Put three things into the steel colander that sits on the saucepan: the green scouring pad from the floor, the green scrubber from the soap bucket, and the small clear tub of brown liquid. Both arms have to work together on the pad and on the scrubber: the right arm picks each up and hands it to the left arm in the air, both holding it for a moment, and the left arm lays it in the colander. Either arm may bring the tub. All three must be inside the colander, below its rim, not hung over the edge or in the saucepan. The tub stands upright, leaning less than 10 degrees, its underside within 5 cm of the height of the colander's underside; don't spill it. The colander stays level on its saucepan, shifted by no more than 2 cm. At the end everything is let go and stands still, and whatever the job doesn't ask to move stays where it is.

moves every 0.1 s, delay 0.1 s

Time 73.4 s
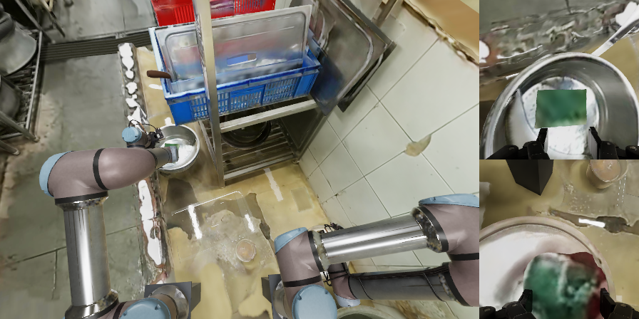C563 R608786277486599508452486587075 L387773405502594534503466594049

R432494587500502523490
R421488586497502524490
R411481583494502525490
R403474577490502524490
R396468570487502524490
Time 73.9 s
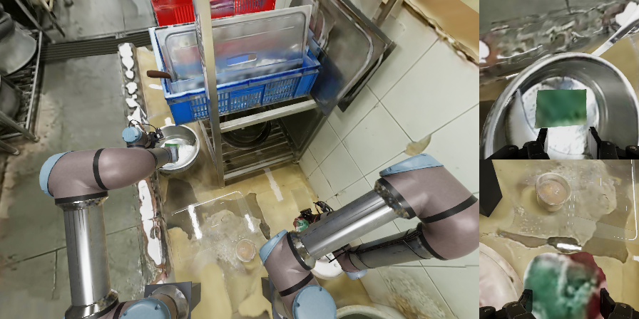C563 R585783303462592507458476588075 L387773405502594534503466594049

R392462562484502522490
R390458552482502521490
R390455543480502519490
R394453533479501516490
R400453525480501514490
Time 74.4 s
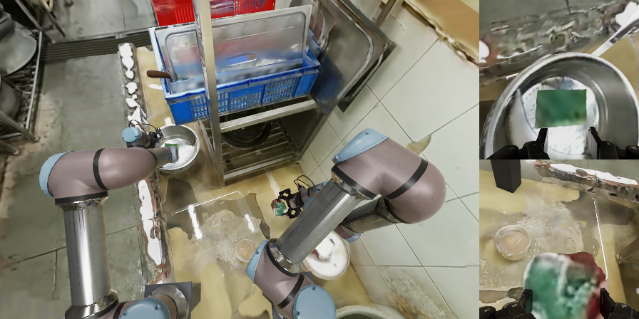C563 R553772320442581492465484592075 L387773405502594534503466594049

R410456517481500511490
R422460511483500508490
R437467507486500506490
R454476504489500504490
R471484502493500503490
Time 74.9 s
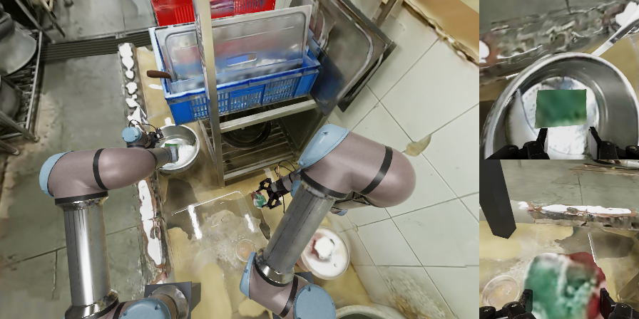C563 R528760324434572478466497594075 L387773405502594534503466594049

R484491502496500501490
R492495501
R496498501
R499499501
hold
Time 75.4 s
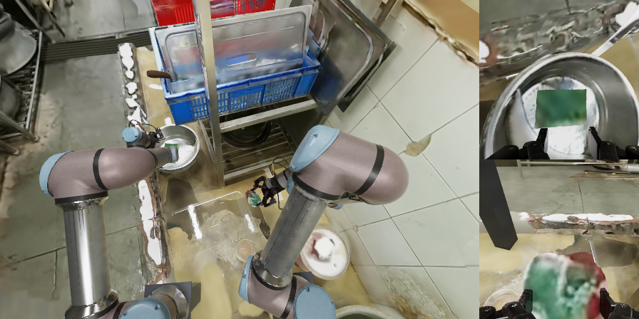C563 R524757324434571476466500594074 L387773405502594534503466594049

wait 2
L503501498
L513503494501502500500
L528506487501504500500
L547509477503507499500
L565511465504510498500
L580512452505513498500
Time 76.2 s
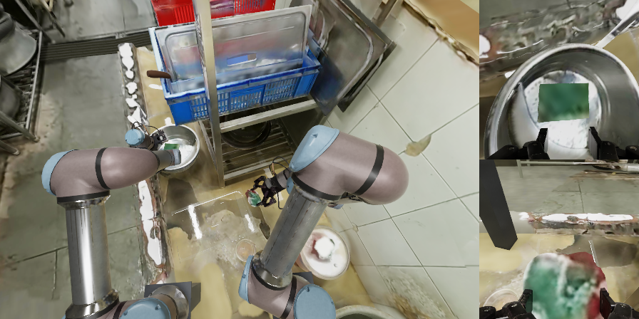C563 R524757324434571476466500594074 L395775401503593535507465593049

L593510438506516497500
L601506424506519497500
L579502437505515497500
L581496427505516497500
L582489416506517496500
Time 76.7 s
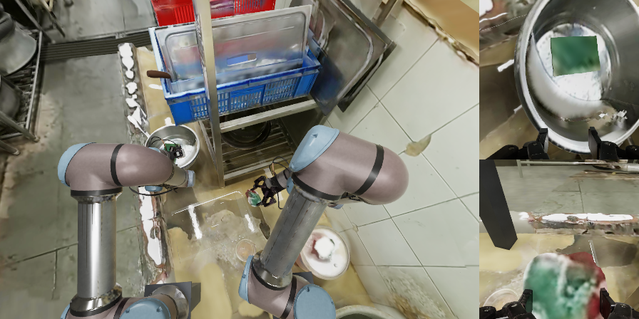C563 R524757324434571476466500594074 L421777383512591539520459589049

L587481400506520496500
L568482418505516497500
L567474409505517496500
L563465402506518496500
L562455391506520495500
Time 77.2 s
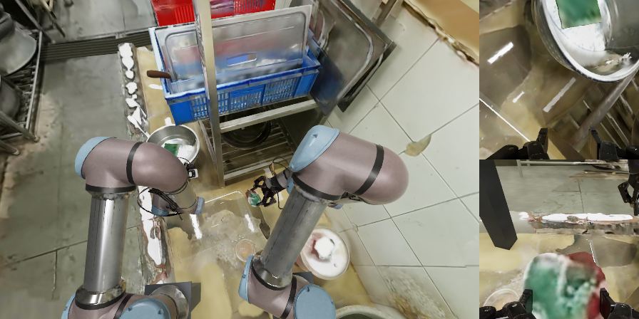C563 R524757324434571476466500594074 L444772356523588541534453581049

L547462413505516496500
L543455411505516496500
L537451412505516496500
L534445410505516496500
L530442413504516496500
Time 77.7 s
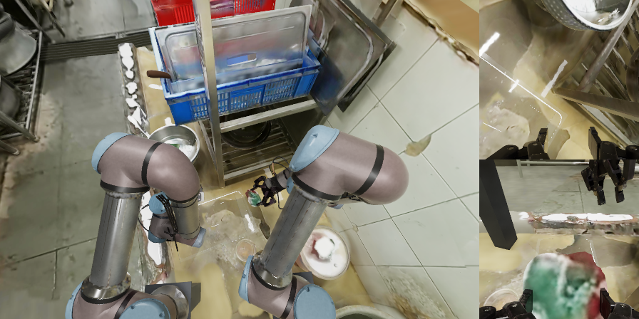C563 R524757324434571476466500594074 L458759328534585541546447572049

L524444422504514496500
L519451436503512497500
L513463453502509498500
L508475470501506499500
L504485483501504499500
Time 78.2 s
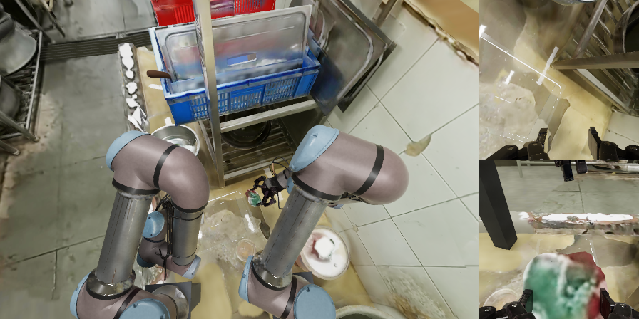C563 R524757324434571476466500594074 L465745308542582539552443563049

L502492491
L501496495
L501498498
hold
hold
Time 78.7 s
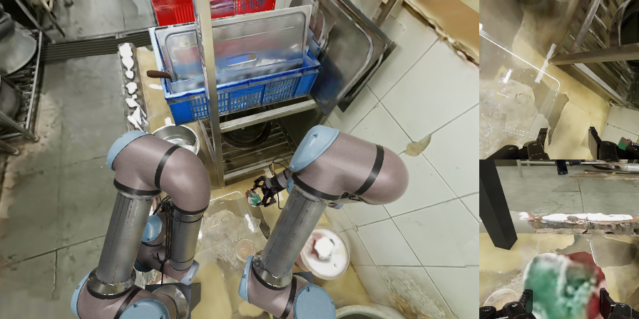C563 R524757324434571476466500594074 L465742306543581539553442562049

hold
L513503505501504499500
L547507519504514497500
L593510536508526494500
L636509546511537492500
L618506538510532493500
L628499533511534492500
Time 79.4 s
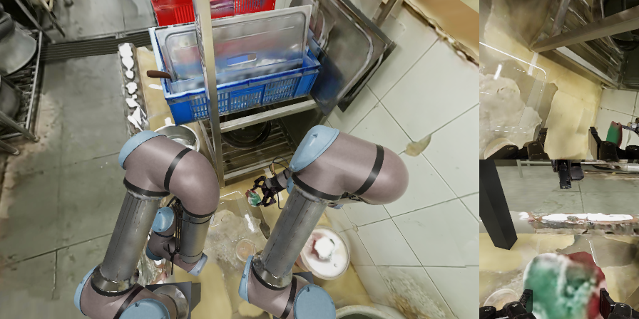C563 R524757324434571476466500594074 L488745315555577533562436545049

L608495523509528493500
L580495515507520494500
L552495509504513496500
L529497505502507498500
L514498503501503499500
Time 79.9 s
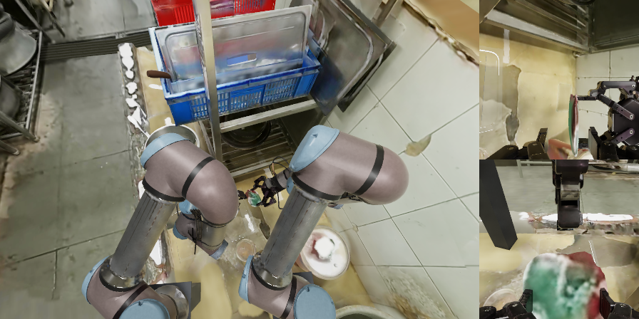C563 R524757324434571476466500594074 L513744320566571525566430526049

L507499502
L503499501
L502499501
hold
hold
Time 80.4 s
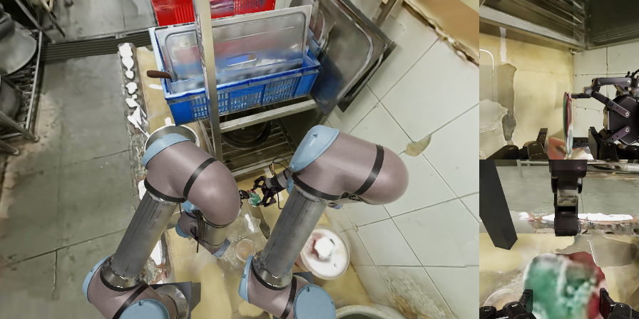C563 R524757324434571476466500594074 L515744320566571524567429524049

L504503502
L507506503
L510510504
L510512504
L511512504
L510512504
L510511503
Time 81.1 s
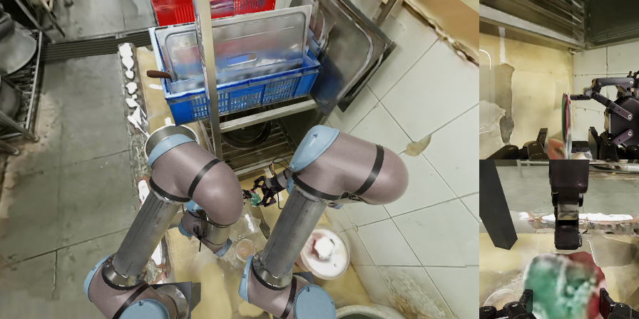C563 R524757324434571476466500594074 L518747322566571524566429524049

L509511503
L508510503
L507509502
L506508502
L505507502
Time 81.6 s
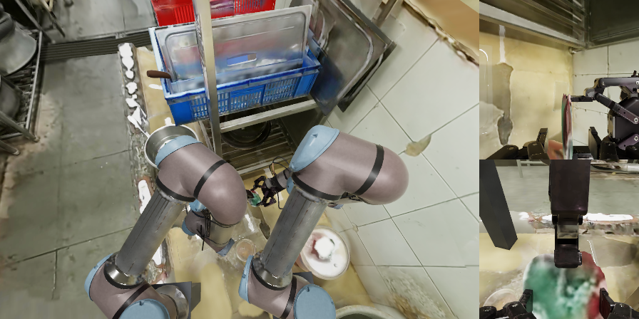C563 R524757324434571476466500594074 L520749323566571524566429524049

L504506502
L504506502
L504506501
L504506501
L503505501
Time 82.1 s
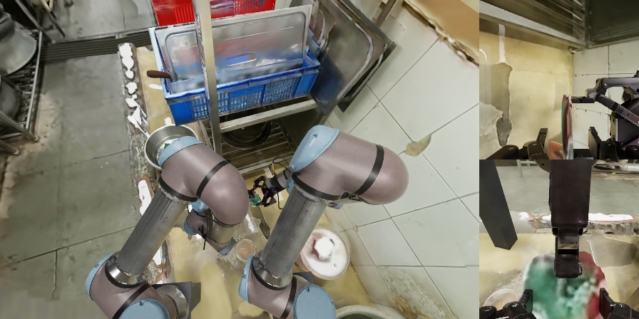C563 R524757324434571476466500594074 L521751323566571524566429524049

L503505501
L503504501
L503504501
L503504501
L502504501
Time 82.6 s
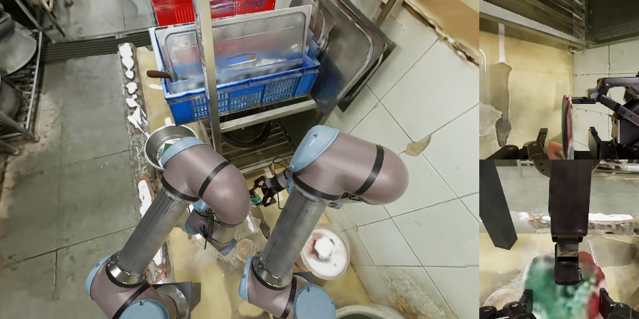C563 R524757324434571476466500594074 L522752323566571524566429524049

L502504501
L502504501
L502504500
L502505500
L502504500
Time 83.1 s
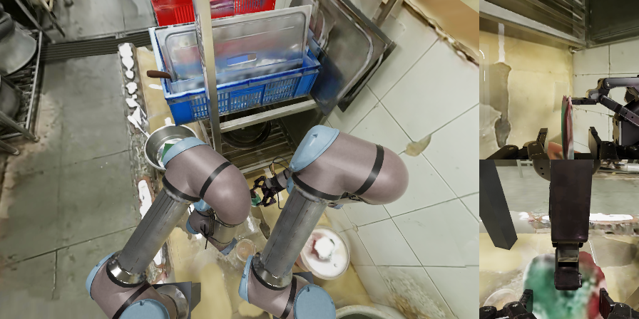C563 R524757324434571476466500594073 L523753324566571524566429524049

L502504500500500500460
L501503500500500500460
L501502500500500500460
hold
L500501500500500500461
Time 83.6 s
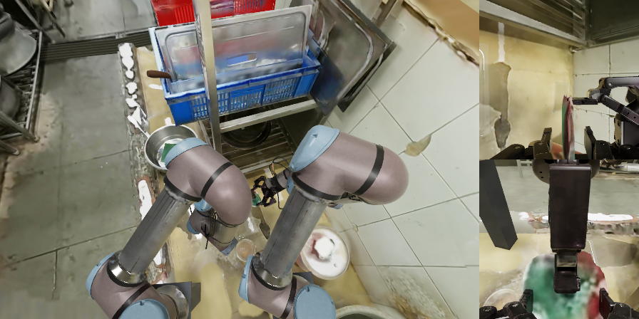C563 R524757324434571476466500594073 L524753324567571524566429524026

L500501500500500500475
L499501500500500500488
L499502500500500500492
L499502500500500500492
L499502500500500500492
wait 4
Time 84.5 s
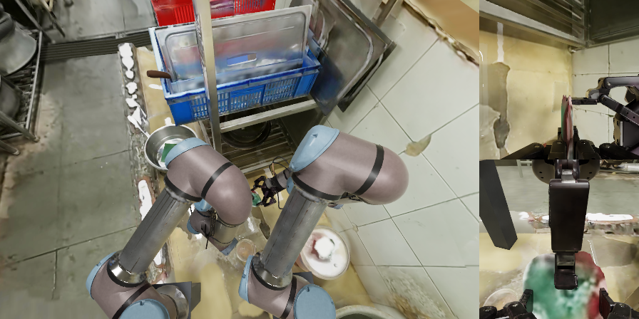C563 R524757324434571476466500594073 L524753324567570524566429524008

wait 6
R499500500500500501514
R499500500500500501514
R499500500500500500514
R500500500500500500514
hold
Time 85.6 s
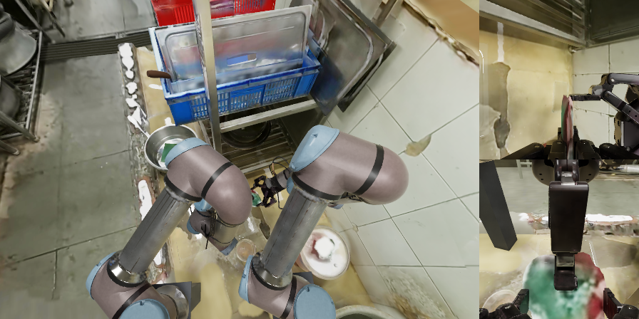C563 R524757324433571476466500594087 L524754324567570524566429524008

hold
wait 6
R508480503
R516460506
R523441509
R527428511
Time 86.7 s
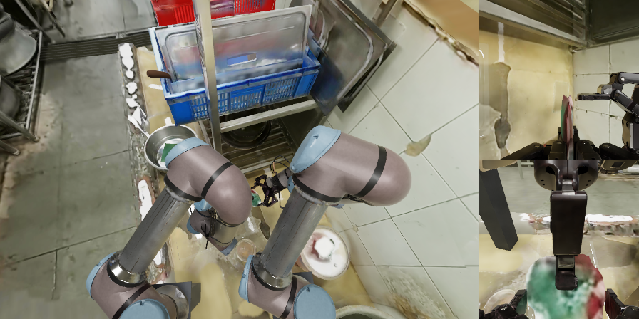C563 R526752325434571476466501594087 L524754324567570524566429524008

R526420510
R524416509
R518434506
R512454504
R507474502
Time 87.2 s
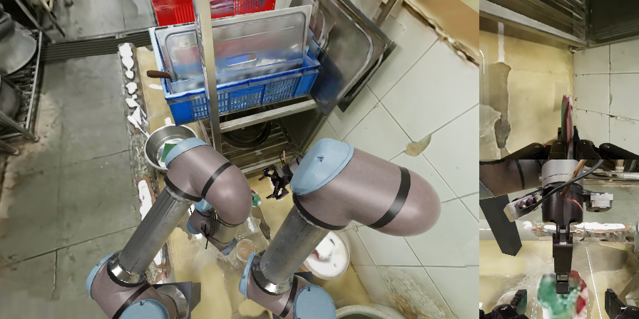C563 R533730327434571476466500594087 L524754324567570524566429524008

R504487501
R502493501
R501496501
R501498501
hold
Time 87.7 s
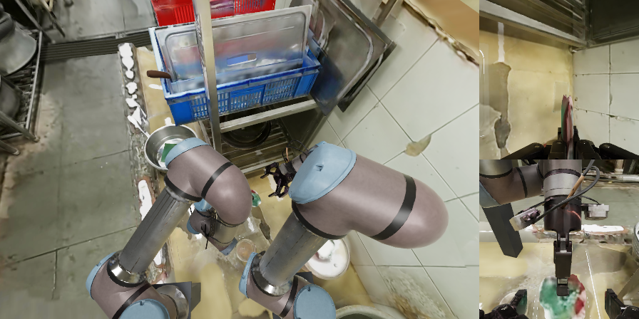C563 R534727327434571476466501594087 L524754324567570524566429524008

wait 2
L490499503499498501492
L463498511499492501492
L422497519498483502492
L378494522497472503492
L392494518498475503492
L366492512497469503492
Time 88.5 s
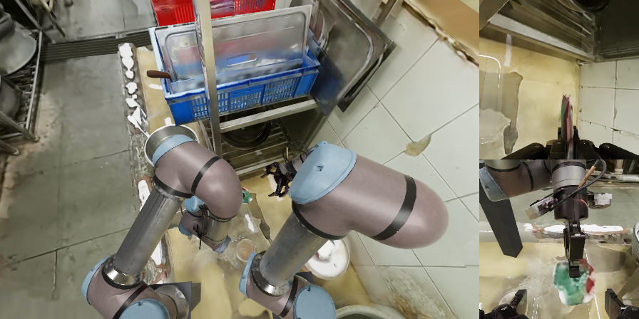C563 R534727328434571476466500594087 L504753329561572533563431535008

L399493506498477502492
L376490497497471503492
L361488486496467503492
L386489485497472502492
L382488476496470502492
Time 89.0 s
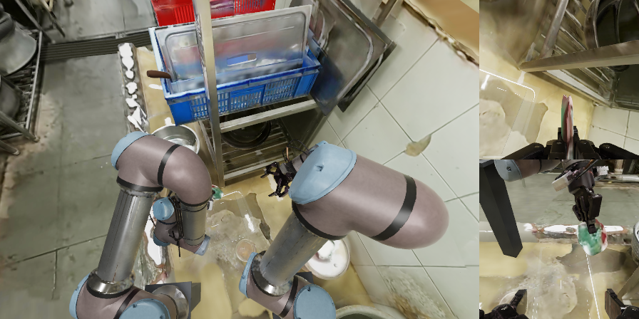C563 R534727328434571476466500594087 L467751329547575547552434555008

L395488471497473502492
L413489472497477502492
L438492478498484501492
L462495486499490501492
L480497492499494500492
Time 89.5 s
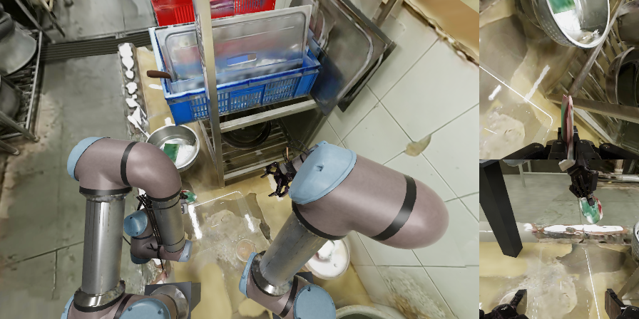C563 R534727328434571476466500594087 L441748322534577554538437567008

L490498496500497500492
L496498498
L498499499
hold
hold
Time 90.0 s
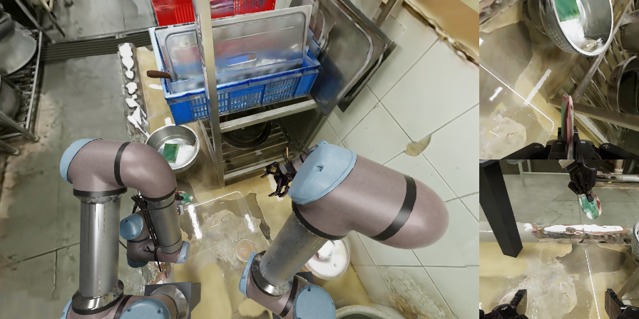C563 R534727328434571476466500594087 L439747321532577555537436568008

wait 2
L498502502
L496508511499498500492
L493518524499497500492
L489528542499495501492
L484539559499493501492
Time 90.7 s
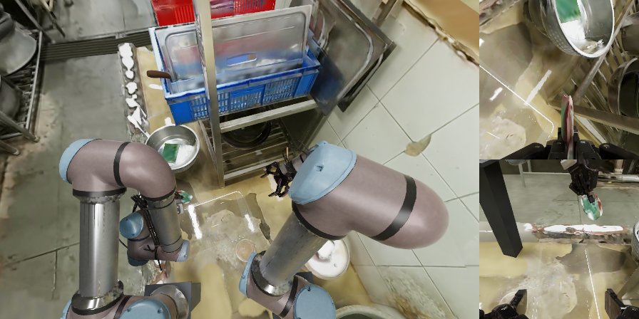C563 R534727328434571476466500594087 L437750324531578555536437569008

L478547576498491501492
L472553591498489501492
L465556604498488501492
L458555614498487501492
L466541590499490501492
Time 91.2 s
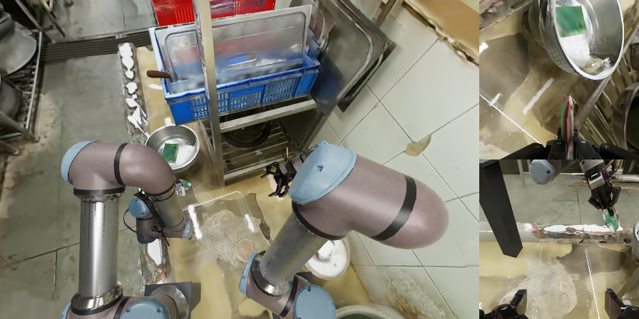C563 R534727328434571476466500594087 L430765349524579556529439574008

L461538595499489501492
L456535599498488501492
L448533610498487501492
L457524588498489501492
L452520590498489501492
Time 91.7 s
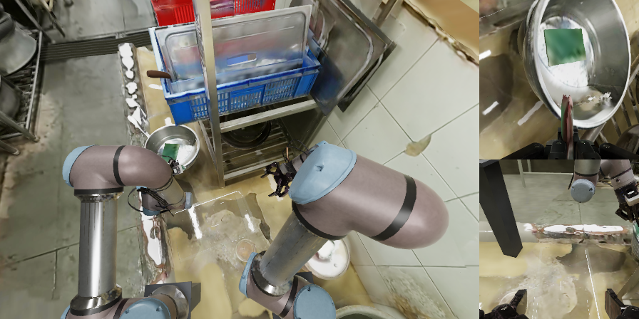C563 R534727328434571476466500594087 L417777380517580557520440578008

L448515590499488501492
L442511594499487501492
L439506594499487501492
L439501587498488501492
L442497577498489501492
